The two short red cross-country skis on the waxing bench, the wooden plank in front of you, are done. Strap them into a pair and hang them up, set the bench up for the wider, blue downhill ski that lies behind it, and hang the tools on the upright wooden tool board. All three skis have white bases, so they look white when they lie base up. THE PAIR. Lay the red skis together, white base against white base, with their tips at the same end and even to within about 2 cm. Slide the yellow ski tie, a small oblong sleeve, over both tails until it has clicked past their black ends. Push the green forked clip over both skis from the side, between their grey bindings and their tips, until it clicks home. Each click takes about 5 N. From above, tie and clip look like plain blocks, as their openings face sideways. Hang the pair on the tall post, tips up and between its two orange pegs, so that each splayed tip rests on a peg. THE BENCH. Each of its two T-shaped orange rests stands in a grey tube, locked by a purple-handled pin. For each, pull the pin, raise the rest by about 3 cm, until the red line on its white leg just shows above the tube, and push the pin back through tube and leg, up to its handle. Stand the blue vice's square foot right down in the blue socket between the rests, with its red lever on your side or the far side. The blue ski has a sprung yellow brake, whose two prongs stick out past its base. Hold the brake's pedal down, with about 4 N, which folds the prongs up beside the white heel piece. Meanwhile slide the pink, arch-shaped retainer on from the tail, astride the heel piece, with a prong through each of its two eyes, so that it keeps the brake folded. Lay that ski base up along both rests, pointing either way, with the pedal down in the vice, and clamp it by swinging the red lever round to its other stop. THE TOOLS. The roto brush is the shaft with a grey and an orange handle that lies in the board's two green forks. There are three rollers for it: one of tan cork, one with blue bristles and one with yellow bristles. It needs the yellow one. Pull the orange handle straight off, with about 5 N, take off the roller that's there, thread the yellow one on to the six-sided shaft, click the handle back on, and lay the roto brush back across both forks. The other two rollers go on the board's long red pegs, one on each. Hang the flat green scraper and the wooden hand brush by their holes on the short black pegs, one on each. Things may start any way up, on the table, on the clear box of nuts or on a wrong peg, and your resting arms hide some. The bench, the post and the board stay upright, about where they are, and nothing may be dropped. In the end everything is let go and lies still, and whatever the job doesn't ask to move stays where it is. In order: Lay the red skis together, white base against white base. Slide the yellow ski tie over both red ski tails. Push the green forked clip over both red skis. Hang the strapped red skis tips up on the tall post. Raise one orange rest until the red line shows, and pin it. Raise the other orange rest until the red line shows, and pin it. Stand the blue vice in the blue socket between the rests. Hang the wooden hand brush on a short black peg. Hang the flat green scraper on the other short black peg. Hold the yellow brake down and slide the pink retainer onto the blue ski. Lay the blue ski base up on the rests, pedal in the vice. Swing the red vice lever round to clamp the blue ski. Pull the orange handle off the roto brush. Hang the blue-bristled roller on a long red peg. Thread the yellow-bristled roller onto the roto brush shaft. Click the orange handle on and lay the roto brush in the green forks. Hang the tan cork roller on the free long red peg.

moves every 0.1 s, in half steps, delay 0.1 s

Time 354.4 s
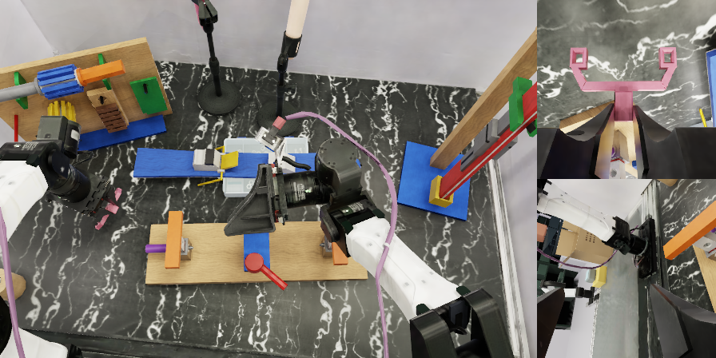C565 R486658304401504488498589546080 L421702328501599512540489591015

L550488494467482443490
L550488494469482443490
L543488489475486457490
L539490491477488460490
L537490492479488462490
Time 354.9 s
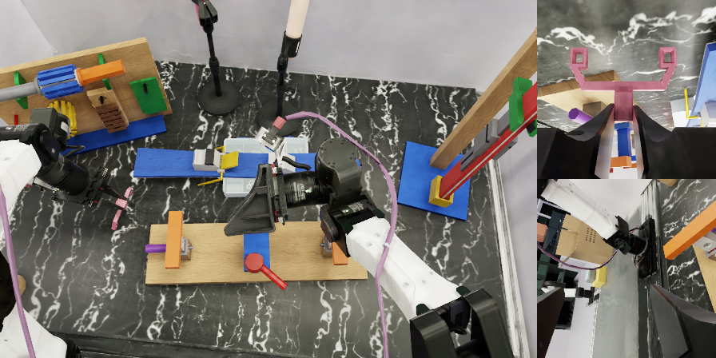C565 R486658304401504488498589546080 L426703330526597500529492595015

L536492498479488462490
L530494497480488468490
L530494497480490470490
L530494497482490470490
L528492495485490472490
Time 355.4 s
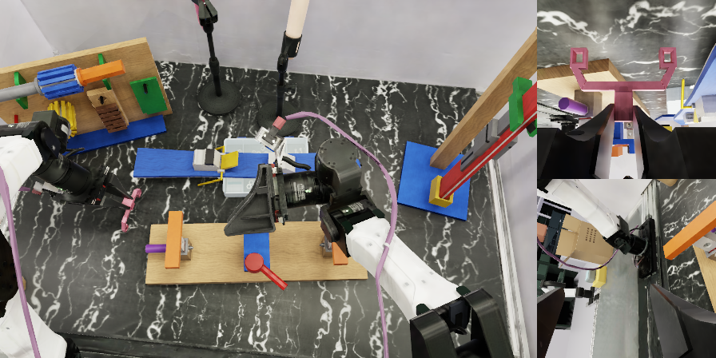C565 R486658304401504488498589546080 L429704330540592494524496597015

L521492493485490478490
L519488492488492483490
L517486492488494485490
L517488490488496487490
L515488490488496487490
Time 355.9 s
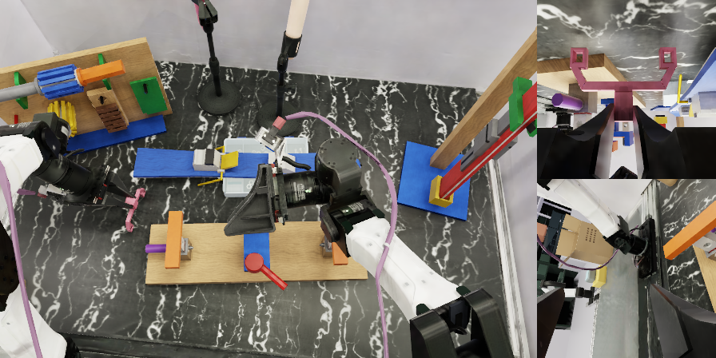C565 R486658304401504488498589546080 L431704331546589493521497598015

L513490492491496491490
L507492495493496495490
L504494498
hold
hold
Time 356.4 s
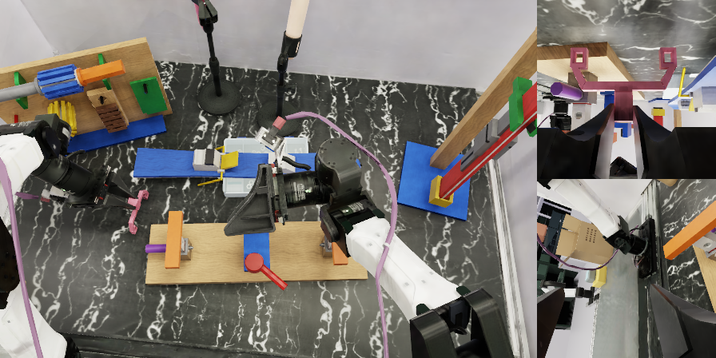C565 R486658304401504488498589546080 L432703330550586490519500598015

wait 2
L500512500
L500518500504500502490
L500524502
L500524500
L500528496
L501532494
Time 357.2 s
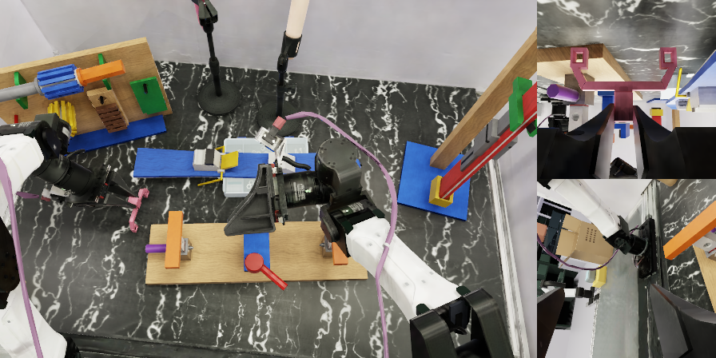C565 R486658304401504488498589546080 L432703331550586492519499598015

L501534494
L501536494
L501530494
L501524492
L501518492
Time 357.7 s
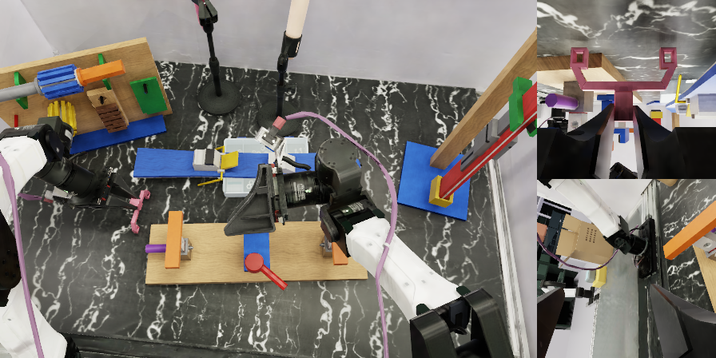C565 R486658304401504488498589546080 L432706331550586492518499598015

L501518492
L501518490
L501518490
L501514492
L500508498
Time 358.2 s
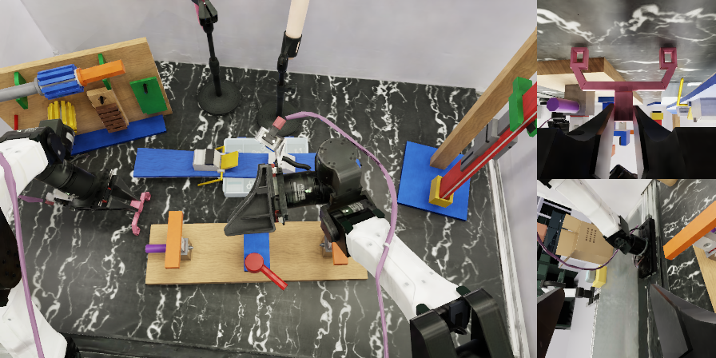C565 R486658304401504488498589546080 L432708330550586491518499598015

hold
hold
hold
hold
hold
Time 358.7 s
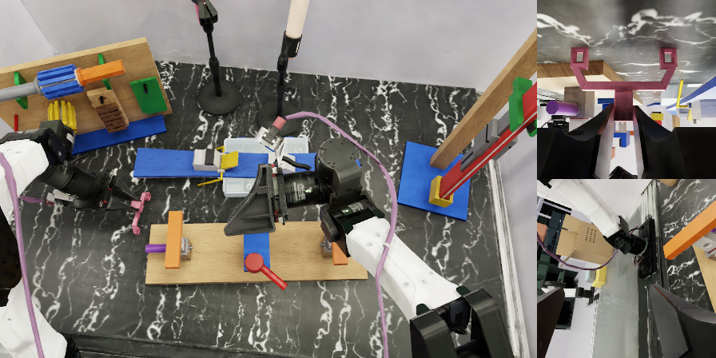C565 R486658304401504488498589546080 L432708330550586492518498598015

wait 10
L500500498500500500524
L500500498500500500524
L500500498500500500522
hold
hold
hold
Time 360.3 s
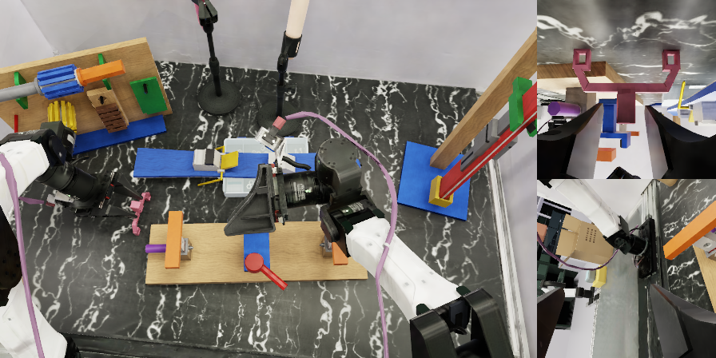C565 R486658304401504488498589546080 L432709330550586491518499598038

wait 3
L496490502
L492482503
L480462504
L470444505
L463428508508508503500
L462422506513514507500
L475434497518528512500
L486446487522538516500
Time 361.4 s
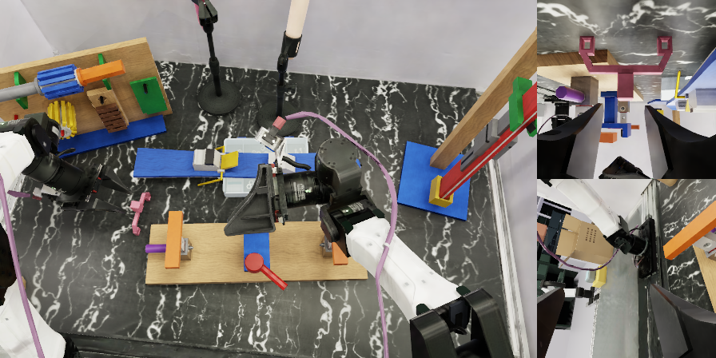C565 R486658304401504488498589546080 L427702331549587491520499598038

L494454485526544517500
L498456486530548519500
L503456494533550520505
L504460498535552520505
L502462500535552520500
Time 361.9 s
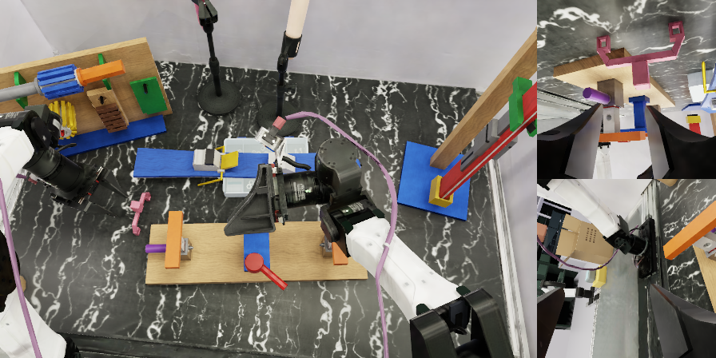C565 R486658304401504488498589546080 L426699327539592489543492590041

L500466502535552520500
L500468504537550520500
L503468508537550520500
L503472512539550520500
L503476512539552520500
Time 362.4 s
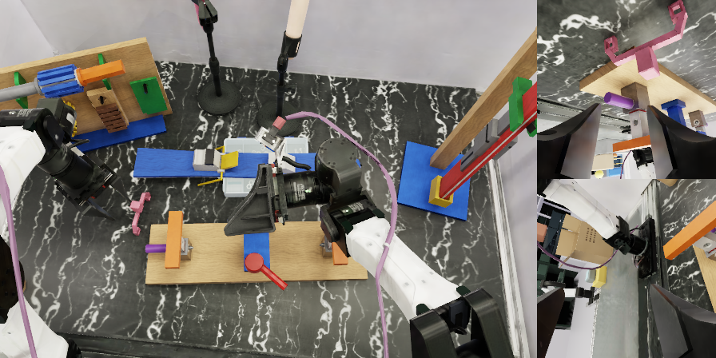C565 R486658304401504488498589546080 L428697325527596492568487572043

L503482512538550518500
L505488509538550518500
L505490511538550518500
L506490517540550517500
L507490521542550517500
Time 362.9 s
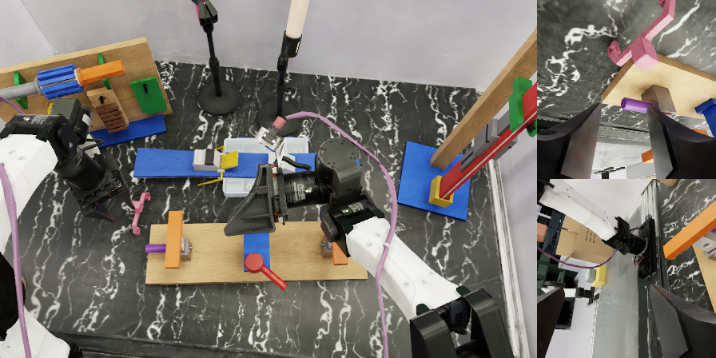C565 R486658304401504488498589546080 L429697323517599500587485547043

L507490523542550517500
L505490524542550517500
L507488527544548517500
L505490528544548517500
L505488530544548517500
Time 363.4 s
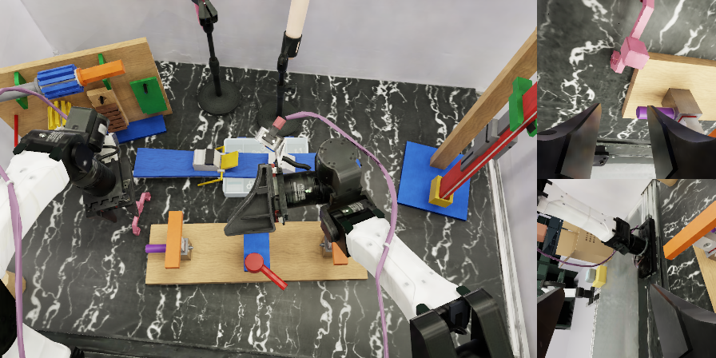C565 R486658304401504488498589546080 L431699322511599511598487518043

L504486532546548517500
L504484534546548517500
L504482534544542515500
L504478536540536511500
L502478538533524508500
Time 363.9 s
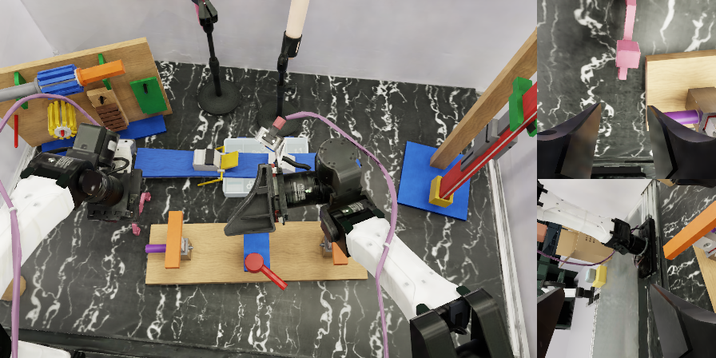C565 R486658304401504488498589546080 L431700322507597525599495490043

L502478534527516505500
L504478532522510501500
L505478528518508500500
L507478525518506500500
L507478523518504500500
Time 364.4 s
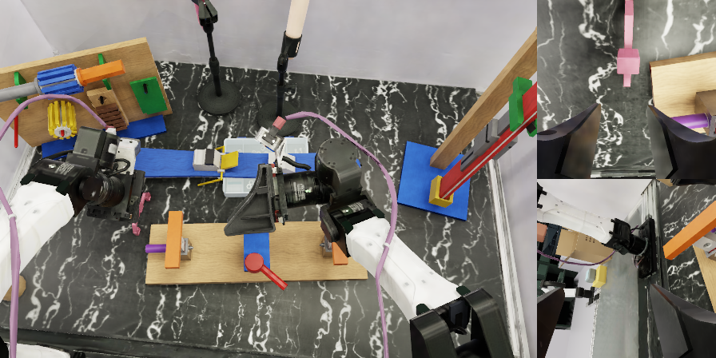C565 R486658304401504488498589546080 L430700323507595530598498482043

L507480521516502500500
L506486513510502499500
L503496508
hold
hold
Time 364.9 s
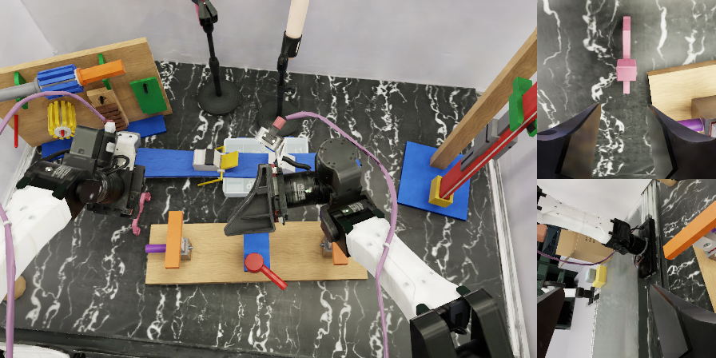C565 R486658304401504488498589546080 L431697326508593537598500481043

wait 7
L500512504
L503520508
L504534518
L507540523
L506536519
L506534515
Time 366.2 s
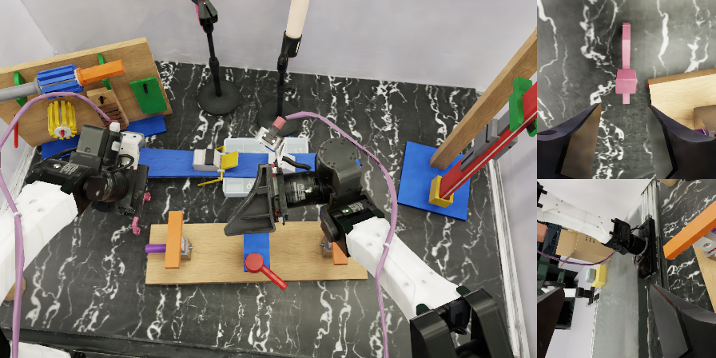C565 R486658304401504488498589546080 L432702328507593535598500481043

L504528516
L504526516
L504526514
L503524510
L503522510
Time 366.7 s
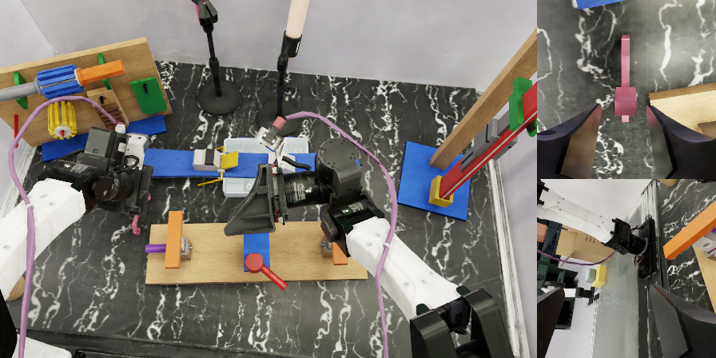C565 R486658304401504488498589546080 L432706331507593536598500481043

L503520510
L503520508
L500516504
L500512502
L500508500
